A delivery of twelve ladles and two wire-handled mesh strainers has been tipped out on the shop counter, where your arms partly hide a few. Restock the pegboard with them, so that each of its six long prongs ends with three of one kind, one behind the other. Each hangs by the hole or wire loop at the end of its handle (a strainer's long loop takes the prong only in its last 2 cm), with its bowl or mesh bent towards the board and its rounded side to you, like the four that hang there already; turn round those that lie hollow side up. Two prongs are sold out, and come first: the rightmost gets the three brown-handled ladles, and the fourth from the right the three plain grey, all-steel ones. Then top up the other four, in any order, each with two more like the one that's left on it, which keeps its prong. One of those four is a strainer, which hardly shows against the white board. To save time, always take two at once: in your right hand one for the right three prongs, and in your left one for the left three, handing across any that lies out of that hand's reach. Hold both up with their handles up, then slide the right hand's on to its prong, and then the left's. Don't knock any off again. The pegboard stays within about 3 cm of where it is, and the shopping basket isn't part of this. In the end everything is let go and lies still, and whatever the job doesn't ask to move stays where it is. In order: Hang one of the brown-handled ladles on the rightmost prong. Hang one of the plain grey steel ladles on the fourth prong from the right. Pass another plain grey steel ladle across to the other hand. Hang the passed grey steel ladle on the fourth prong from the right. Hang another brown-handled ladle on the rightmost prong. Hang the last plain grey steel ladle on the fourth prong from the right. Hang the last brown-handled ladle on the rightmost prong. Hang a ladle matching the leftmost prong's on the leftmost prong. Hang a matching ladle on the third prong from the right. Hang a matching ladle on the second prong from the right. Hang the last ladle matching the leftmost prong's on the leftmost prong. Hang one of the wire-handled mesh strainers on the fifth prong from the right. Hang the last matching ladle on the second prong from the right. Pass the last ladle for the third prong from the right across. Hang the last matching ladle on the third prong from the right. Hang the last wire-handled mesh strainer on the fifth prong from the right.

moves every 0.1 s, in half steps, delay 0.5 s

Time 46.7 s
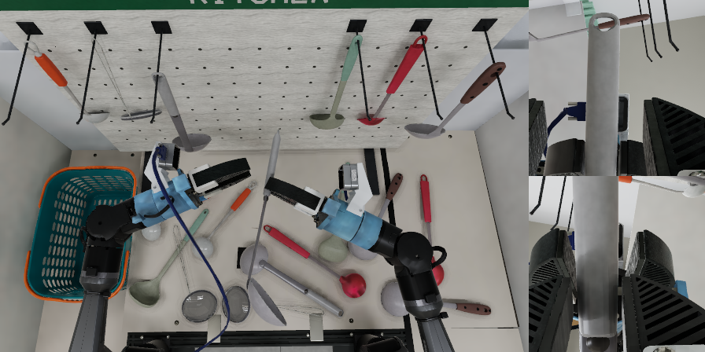C571 R503640294410494544502598518024 L495640303592493539499401484046

L520490511
L514490507
L514492507
L514490507
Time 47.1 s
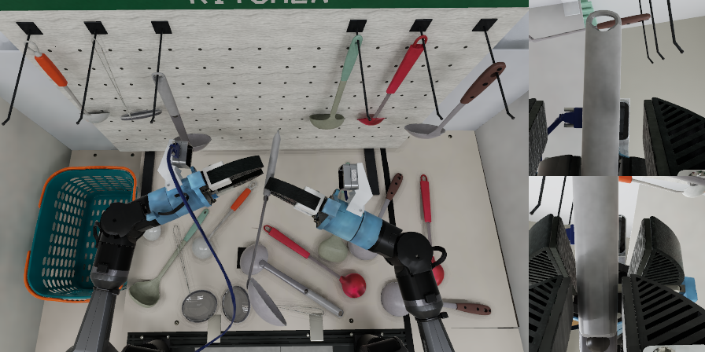C571 R503640294410494544502598518024 L500639304592492539499401484046

L514490505
L512490505
L514490507
L510490506
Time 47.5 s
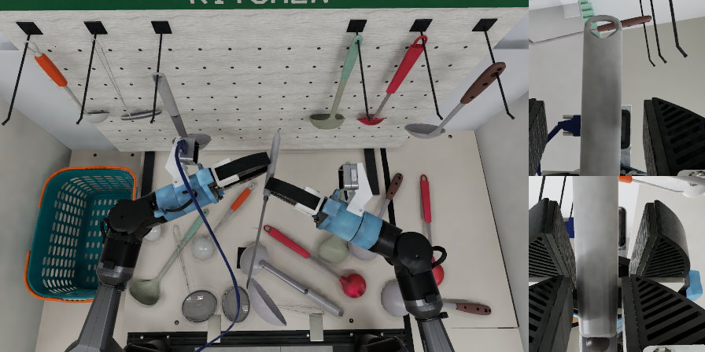C571 R503640294410494544502598518024 L502639305592493540499401484046

L507492502
L504492501
L502492499
L502492499502498499460
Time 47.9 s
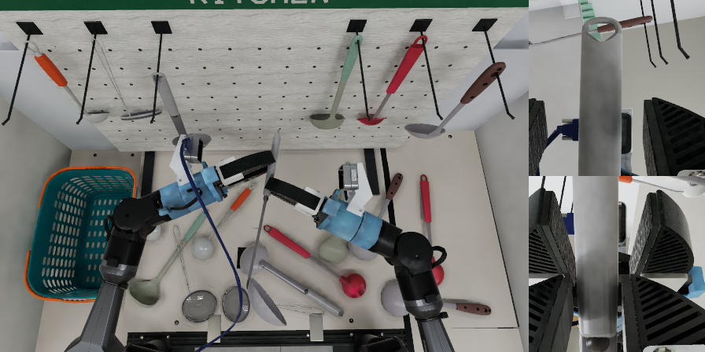C571 R503640294410494544502598518024 L504639306592493540499401483046

L502492499502498499460
L502492499502500499467
L502496499501500502477
L502496499501500502477
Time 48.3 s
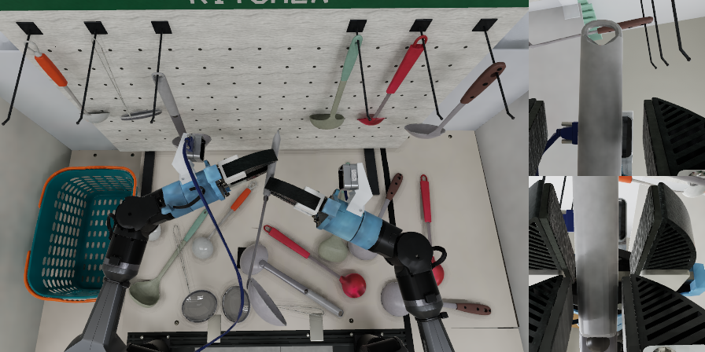C571 R503640294410494544502598518024 L505639307592493540499401483046

L502498499500500500477
hold
hold
hold
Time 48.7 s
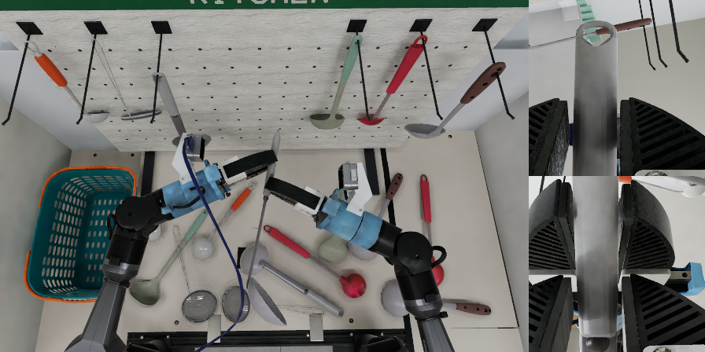C571 R503640294410494544502598518024 L505639307591493540499401483024

hold
R500502500500500500524
R500502500500500500524
R500502500500500500519
hold
L496498501
L496498501
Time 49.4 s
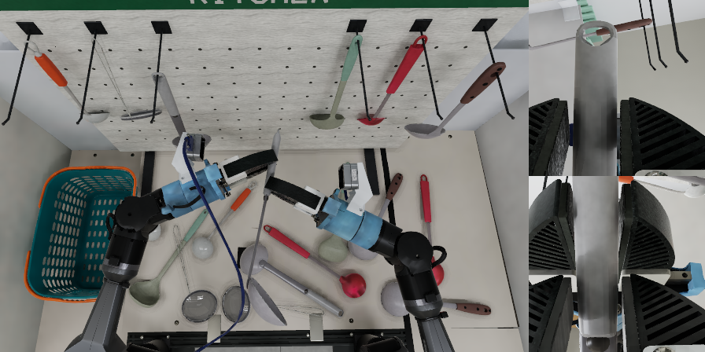C571 R503639294410493544501598518026 L505638307591493540500401483024

L496498501
R522504490 L496498501
R544508478
R560508469
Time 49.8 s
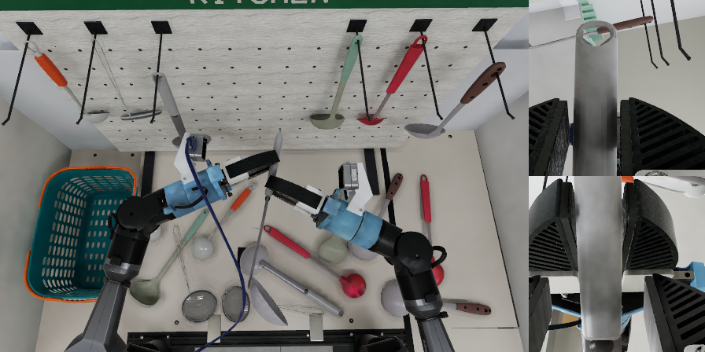C571 R503639294410493544501598518046 L506639307592493540500402482024

R563506464
R554526484497502488500
R544548503492506479500
R538564519488510472500 L492502500510490506490
R540572525486514471500 L482506503520478511490
R540572526485514469500 L475508507527470517490
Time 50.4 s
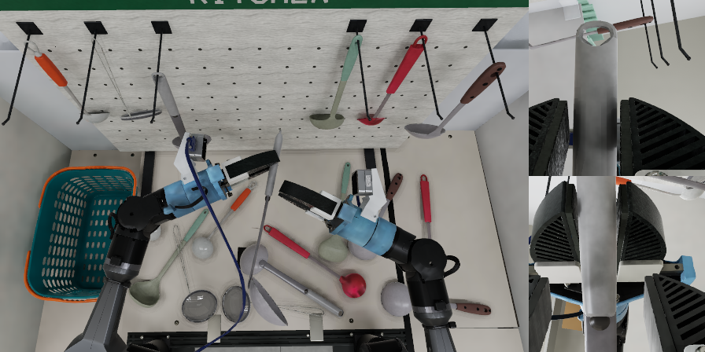C571 R511640292411493545501598518046 L506639307591493540500402482024

R542572526485514469500 L472506505530468521490
R544570525485514469500 L474506503531468523490
R547570529487514468500 L474508503531468525490
R550570530485514469500 L472506503531468525490
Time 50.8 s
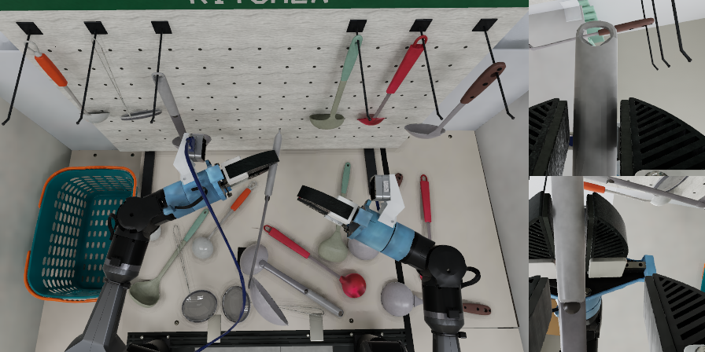C571 R518646292413503548512598515046 L505639307590493542501402481024

R551572530485514469500 L470506504530468527490
R554570531485516469500 L466504505530466527490
R556570531485516469500 L466502503530466527490
R560568531485516469500 L463502502531468529490
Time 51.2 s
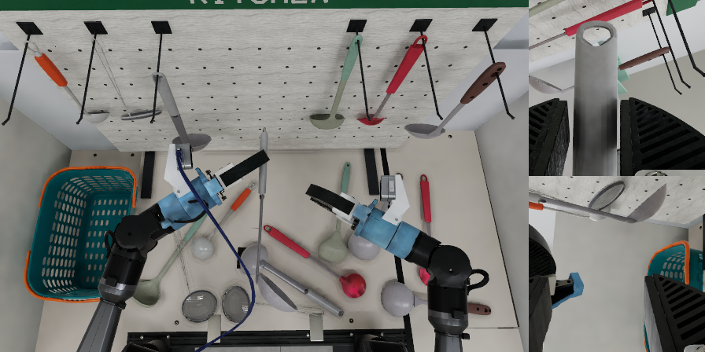C571 R525657296419521554529595507046 L500640308582495556515406469024

R565568534485518469500 L463500500529468530490
R568568536486518471500 L460498498527468530490
R570568535488518470500 L460494496527468530490
R571566535487520468500 L457494495527468532490
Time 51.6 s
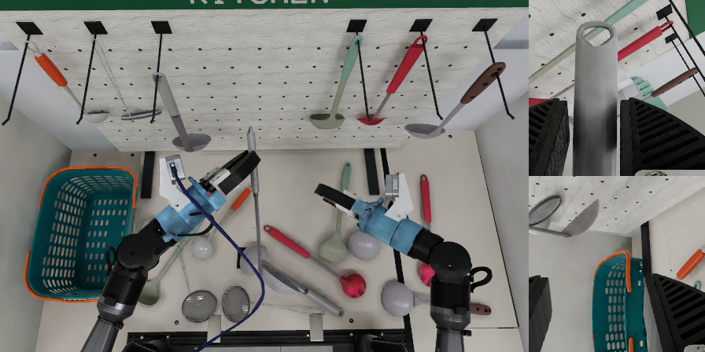C571 R532668299427538557545589499046 L495641309572495569534415460024

R573564534487520468500 L455492494527468532490
R575564534487520468500 L454492492525466533490
R577564533489518468500 L454490490526466534490
R577564533489518468500 L451488488524466535490
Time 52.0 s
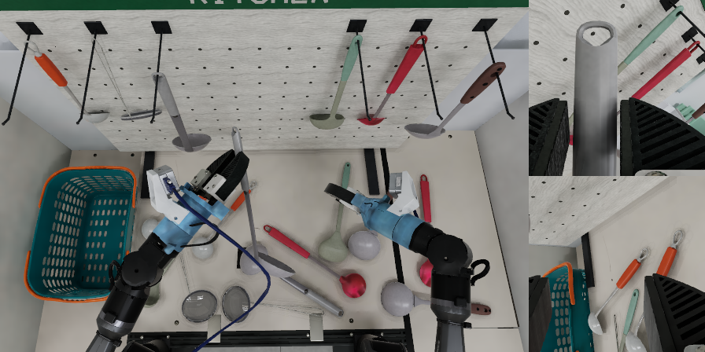C571 R540679302438554557559580489046 L489642310559495580552427456024

R579562533489516468500 L449486489522466536490
R556542524492512479500 L464488491517476524490
R556542522492512479500 L464486489515478525490
R563546525491514475500 L463484485516476527490
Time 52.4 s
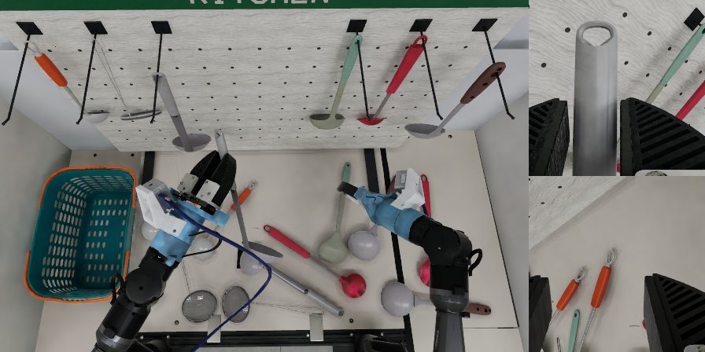C571 R550690306454568557571567478046 L482642309546492589570442459024

R554536523494512479500 L472484487515480525490
R558540524494512477500 L465482487515478525490
R563544525493512475500 L461482486514474529490
R551536521495510481500 L469482486514478527490
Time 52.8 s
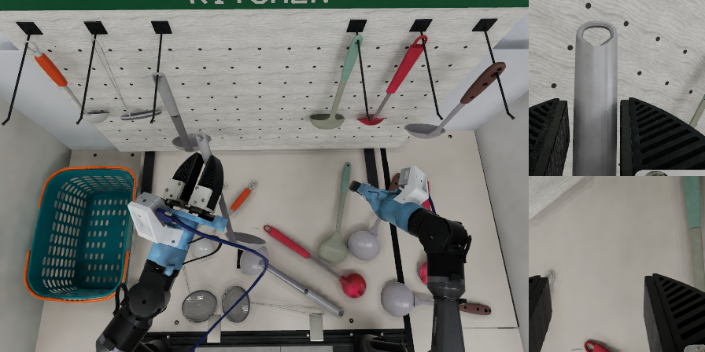C571 R560699309468577555578555470046 L475641308532490594584456466024

R558540522492512477500 L465478485514476529490
R564546524491512475500 L462476483514474529490
R556536522494510479500 L469478486513480525490
R560538523494510477500 L467474484514478527490
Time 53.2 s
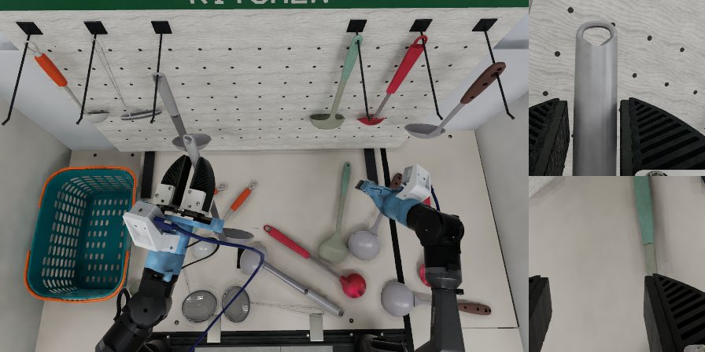C571 R567706311479583552582544463046 L470640307523488597591467474024

R567542525493510475500 L464468481515474531490
R558536522496510478500 L471472483514478527490
R560536523496510476500 L477464490513482524490
R558534524496508476500 L486458495511488518490
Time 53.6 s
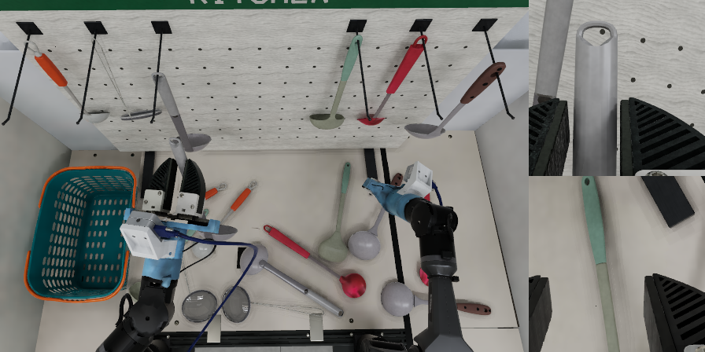C571 R575713313491588547585532457046 L465638305512485598597480485024

R558538522494508479500 L491454496508492514490
R542524518498506484500 L497462497508494512490
R536516519498506486500 L501468502505496511490
R534512520501506487500 L503472505505498509490
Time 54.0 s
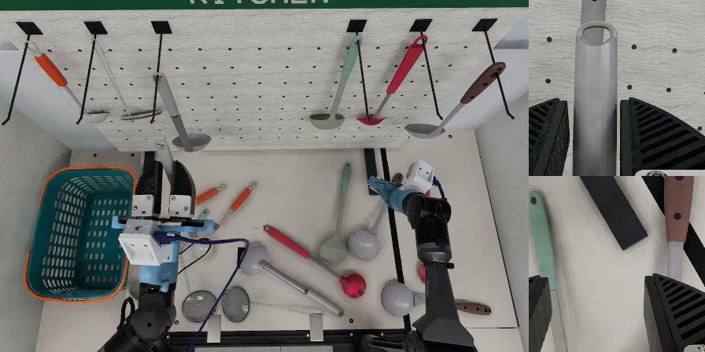C571 R583720315503590543586520453046 L459636303503482598600491496024

R534514520501504487500 L506472507504498507490
R529512517501504489500 L503474505504498507490
R527510516501504489500 L505476505505500509490
R525508516500504492500 L505478503505500509490
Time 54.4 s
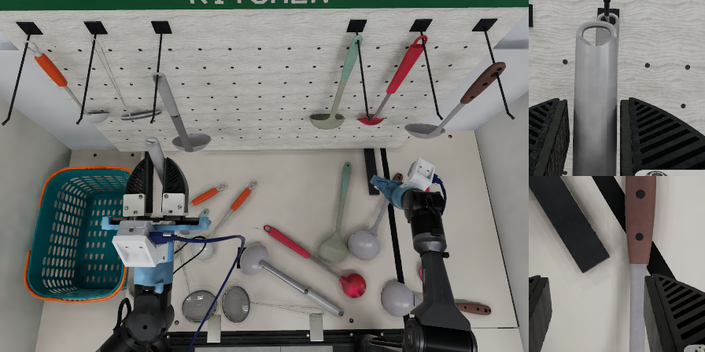C571 R590726317512591539586510450046 L457631303500480598600495499024

R525508516500502492500 L507476504505500509490
R525508516502502491500 L509476504505500509490
R522506513502502491500 L507478504505500509490
R520502511502502493500 L507482502506502509490
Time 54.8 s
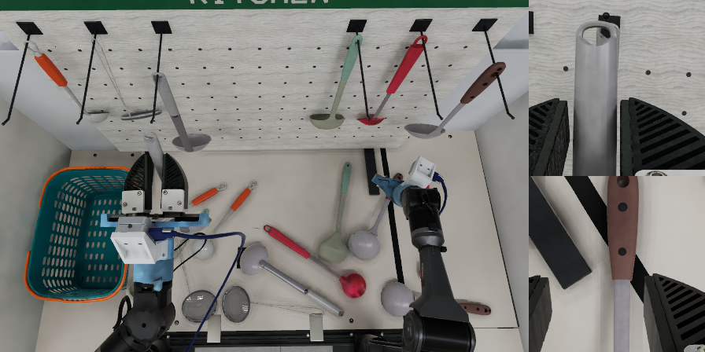C571 R593729318517591537586505449046 L457629304499480598600495500024

R515502510503502495500 L508484500506502509490
R513500509 L508486500504502507490
R513500509 L508486500505500509490
R512500507 L508486500506500509490
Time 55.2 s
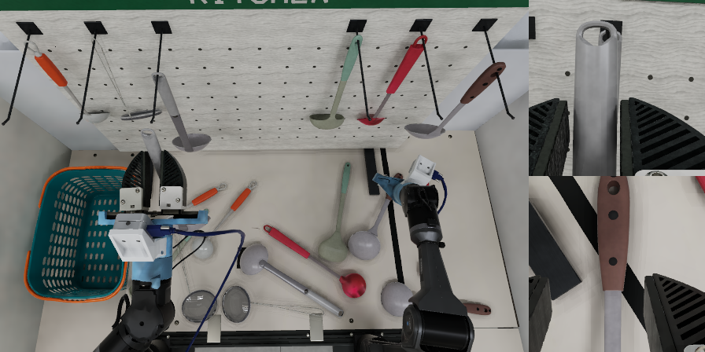C571 R595730319520591536586502449046 L457627304498480598600495501024

R512500507 L508488498504500507490
R510500506 L504490499
R507500504 L502494499
R505498503
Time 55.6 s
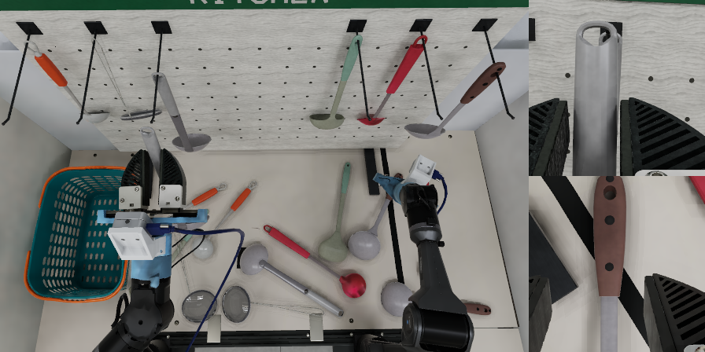C571 R596731320521591536586501449046 L457627305499480598600495500024

hold
hold
hold
hold
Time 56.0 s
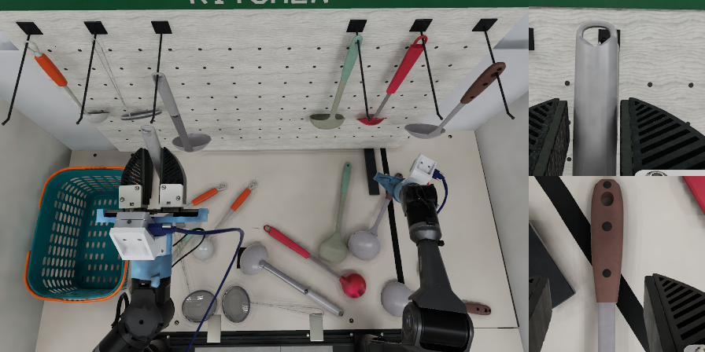C571 R597731320522590537586500448046 L457625305499478598600498501024

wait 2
R503528505501500498500
R508556512505502497500
R510580516507502494500
R510590514507500494500
R508574514505500497500
R507556517
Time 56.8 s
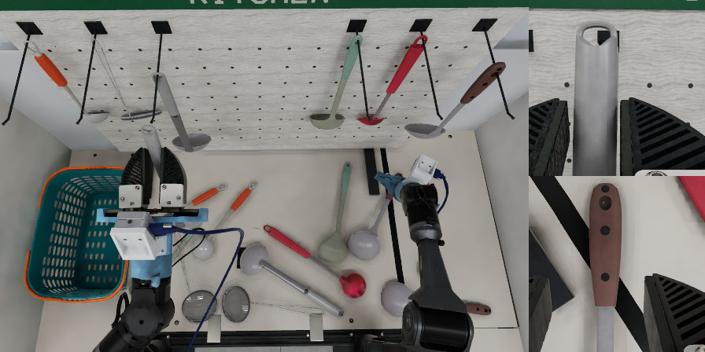C571 R598731321523590538585500448046 L458625305499478598600499501024

R506544515
R508538512
R506534507
R505532505
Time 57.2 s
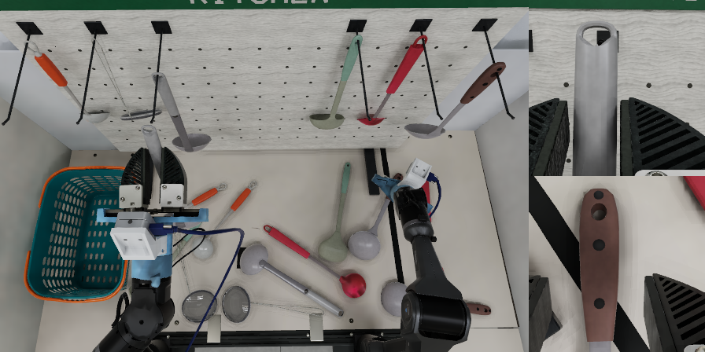C571 R600742324526587541585499447046 L458625305499478598600499501024

R502520501
R501512498
R499506496
R499504496
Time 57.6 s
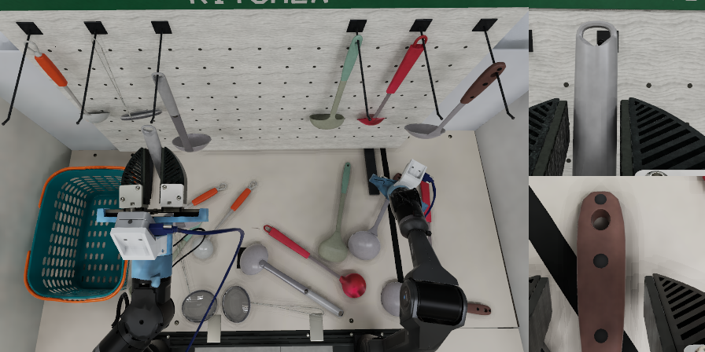C571 R601750327527587542585500447046 L458625305499478598600499501024

R498506494498500499460
R498506494498500501460
R498504494498500501468
R497504495498498501483
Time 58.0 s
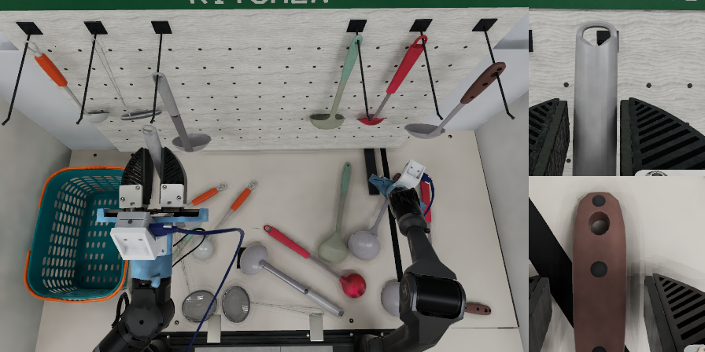C571 R602752328527587542585500447046 L458625305499478598600499501024

R497506495498500501483
R497504495498500501483
R498472494
R498440494
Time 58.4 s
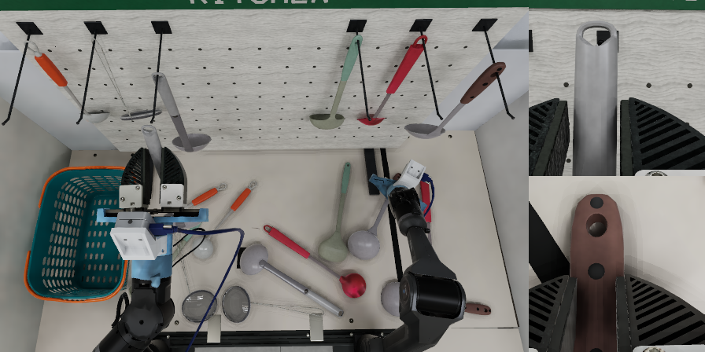C571 R602752328527586542585500447018 L458625305499478598600499501024

R498416494
R501396502
R502418508506500498490
R502448506
R501472504
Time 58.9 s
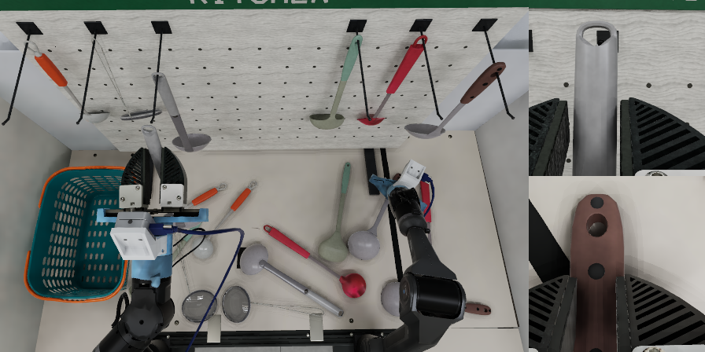C571 R602752327527587541585499447018 L458625305499478598600499501024

R501478504
R502478506
R502480506
R500486506
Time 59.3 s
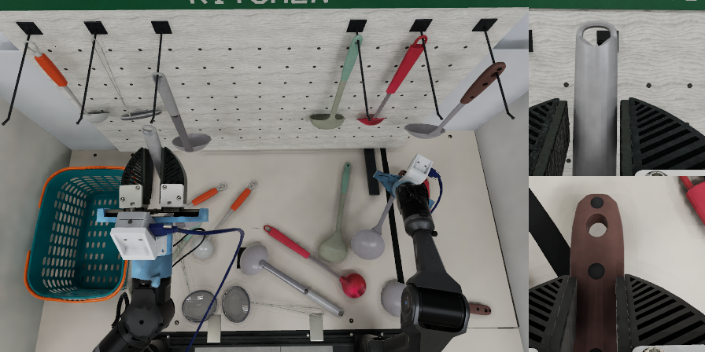C571 R602741327526587541585499447018 L458625305499478598600499501024

R501492502
hold
hold
hold
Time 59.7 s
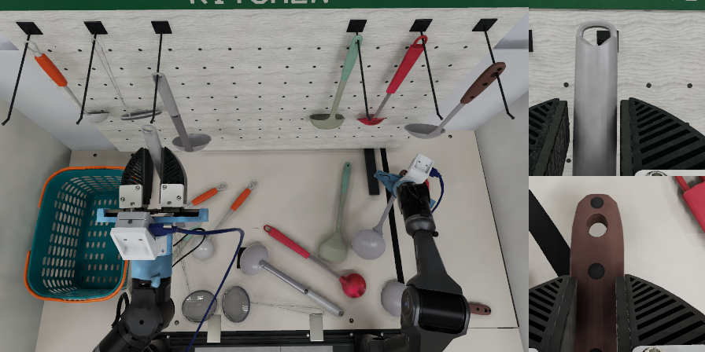C571 R602739327527587541585499447018 L458625305499478598600499501024

hold
R503464497515496494490
R507428494528492488490
R511402493540490485490
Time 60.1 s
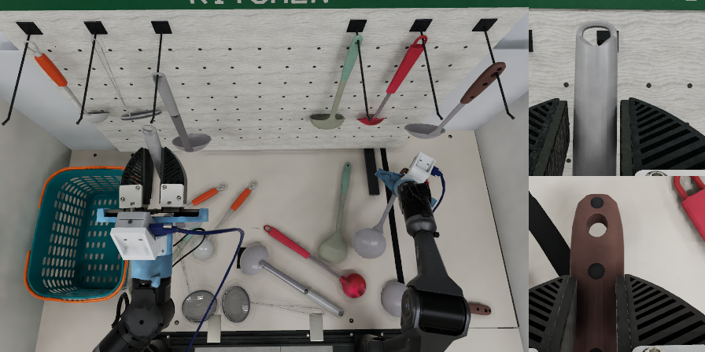C571 R602738327527587542585499447018 L458625305499478598600499501024

R515394496545490484490
R519396493545492484490
R520398490545492484490
R516398490545490484490
R514398490545490484490
R508396490546488486490
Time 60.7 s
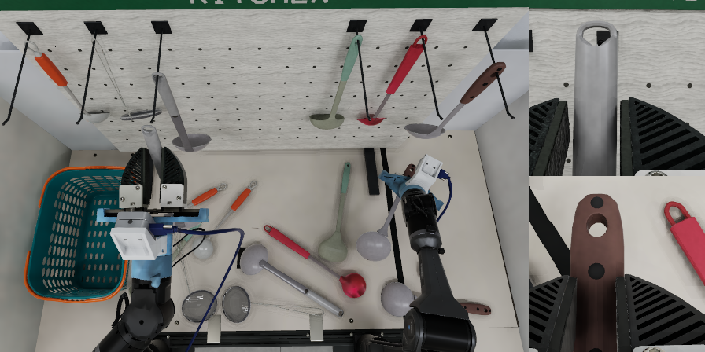C571 R602726325529578555587502450018 L458625305499478598600499501024

R503394489546486486490
R498392486546484486490
R493390483543484484490
R487388481543482484490
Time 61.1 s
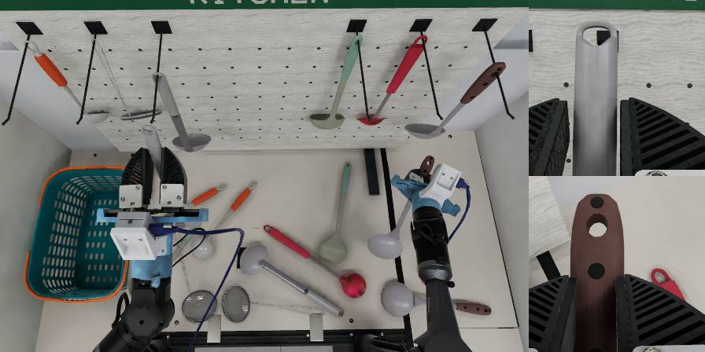C571 R606709323533559573589506455018 L458625305499478598600499501024

R482386480543482484490
R475386478544480486490
R470386475542478487490
R465384470541476485490
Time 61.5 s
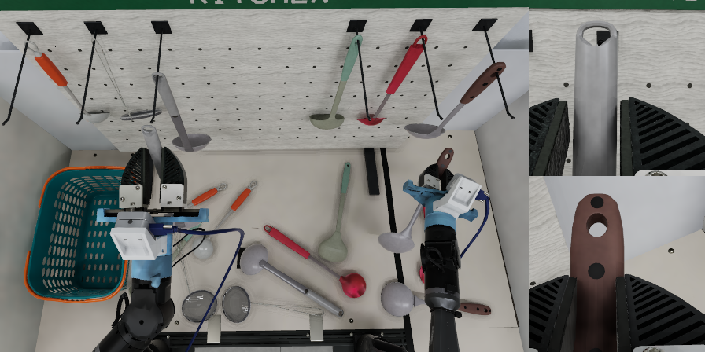C571 R608691321532536587592510462018 L458625305499478598600499501024

R463384469540474485490
R458382466540474485490
R457376464540472485490
R456370460540472485490
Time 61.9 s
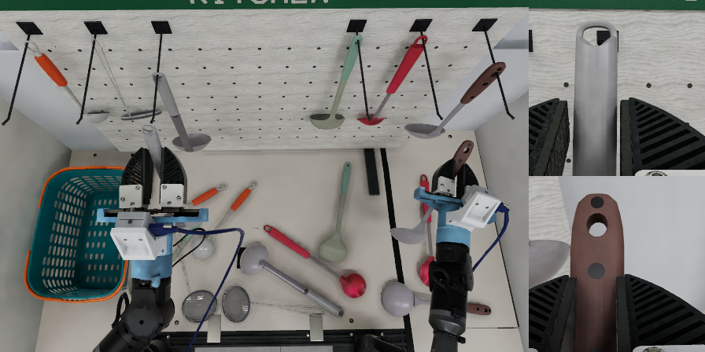C571 R607672317528511595595510471018 L458625305499478598600499501024

R457368456540472485490
R463386469530476488490
R471402483520482490490
R482424501509488495490
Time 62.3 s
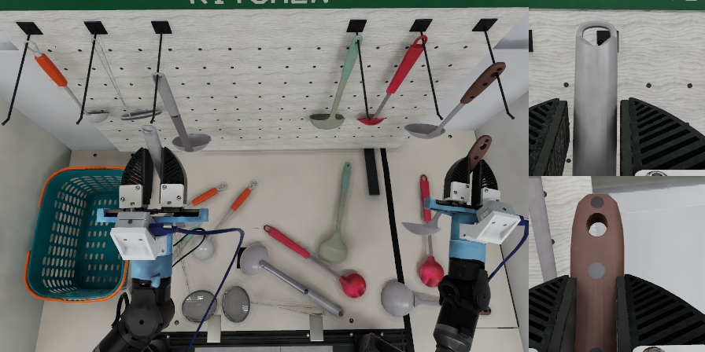C571 R603653311517487598598506484018 L458625305499478598600499501024

R492444517502492501490
R501474520499496504490
R507498519497498505490
R509510516495498505490
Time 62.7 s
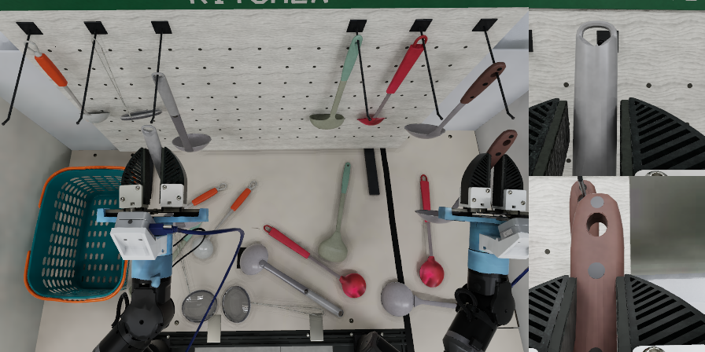C571 R598631305503466594600500496018 L458625305499478598600499501024

R508512514495498503490
R508510512
R508510512
R506508509
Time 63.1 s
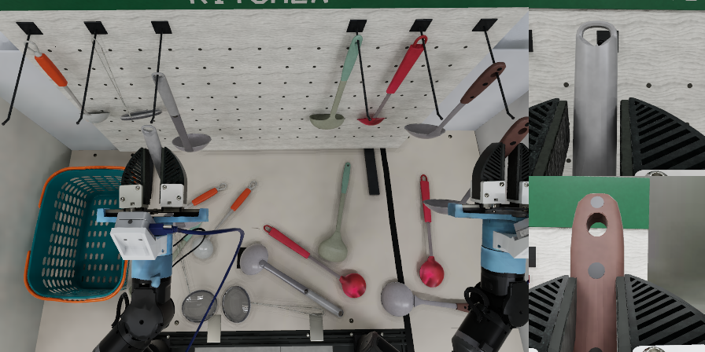C571 R595620305499462592600497500018 L458625305499478598600499501024

R503506505
hold
hold
hold
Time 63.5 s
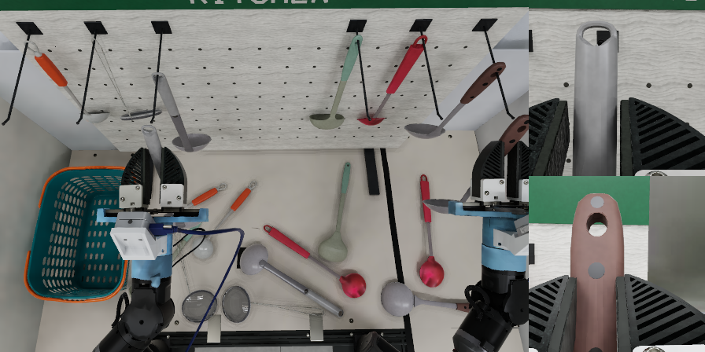C571 R596621306499463593600498500018 L458625305499478598600499501024

R497502505
R494506510
R496506507
R499504504
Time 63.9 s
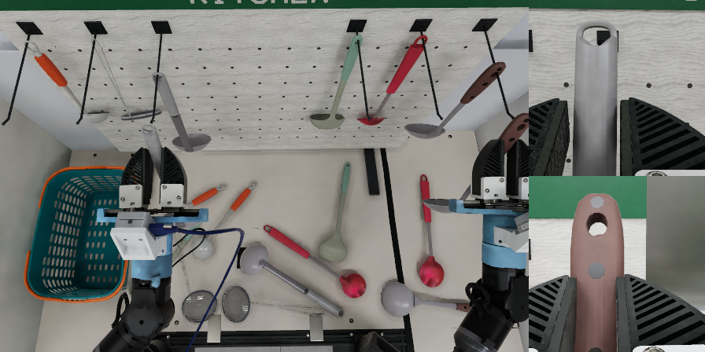C571 R596622307499464593600499500018 L458625305499478598600499501024

R503504503
R505504503
R505504503
R504506501
R504504501
R502504501
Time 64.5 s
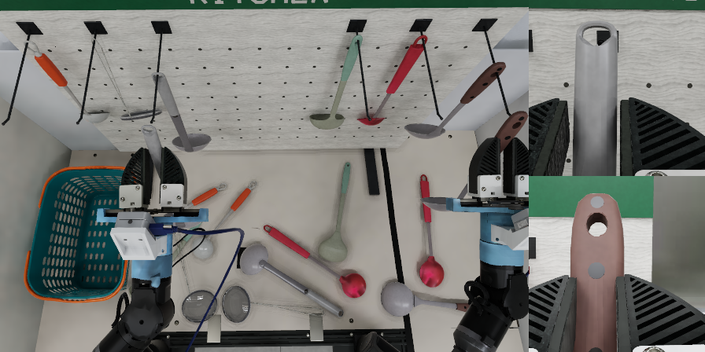C571 R595622308498464593600498502018 L458625305499478598600499501024

hold
hold
R501504504
R502504506501498502490
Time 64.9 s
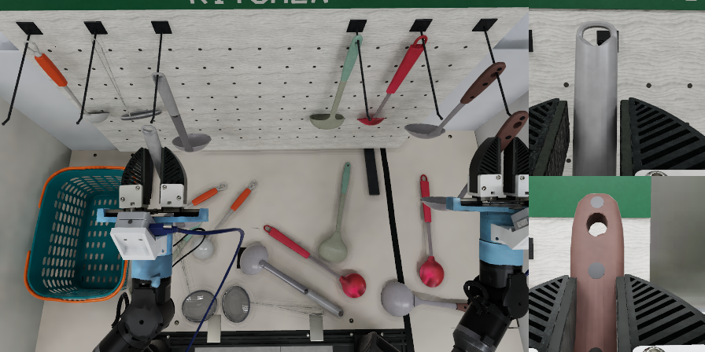C571 R596622308499464593600498501018 L458625305499478598600499501024

R501504510
R499504511499498502490
R497504511
R499502511498498501490
R499502511498496501490
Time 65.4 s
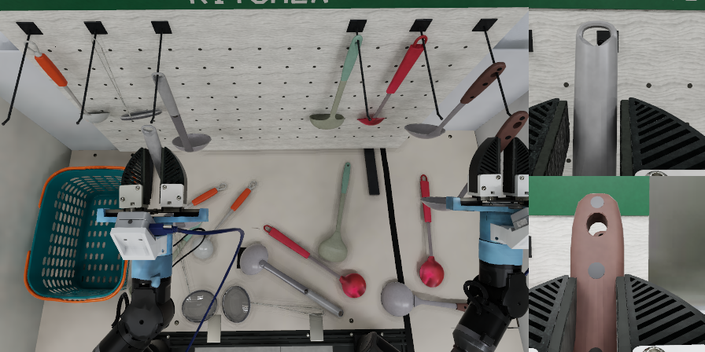C571 R596623308499464593600499501018 L458625305499478598600499501024

R497500513
R493498512500496500490
R491498513500494500490
R493496514
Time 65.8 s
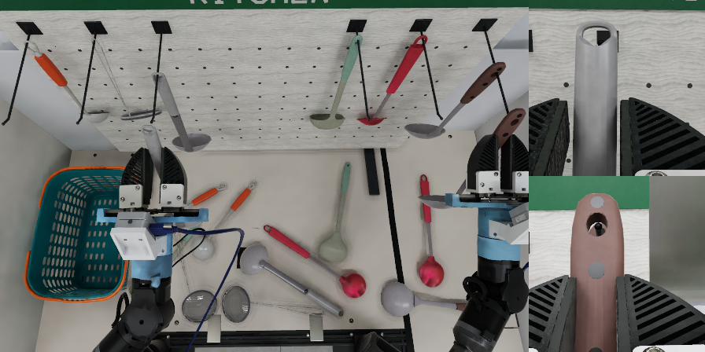C571 R596624310499465594600500501018 L458625305499478598600499501024

R496494516500494500490
R495494512
R493494512
R492494515
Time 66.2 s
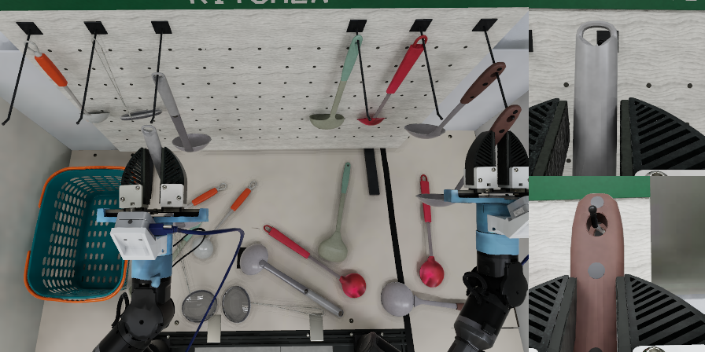C571 R596626313498467594600502503018 L458625305499478598600499501024

R492494515499494498490
R494496510
R495496503
R494496500
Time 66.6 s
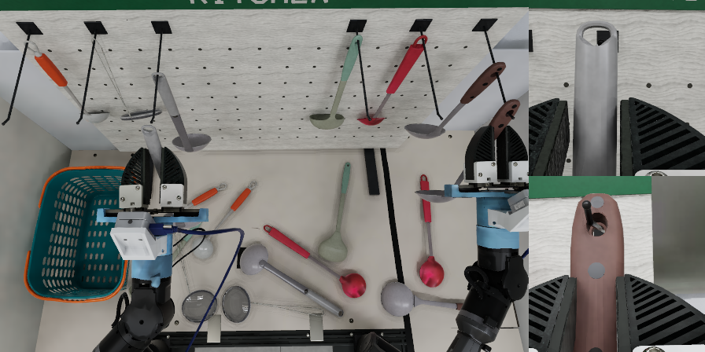C571 R597626315497467594600503504018 L458625305499478598600499501024

R494496500
R494494500
R494496500
R494496500
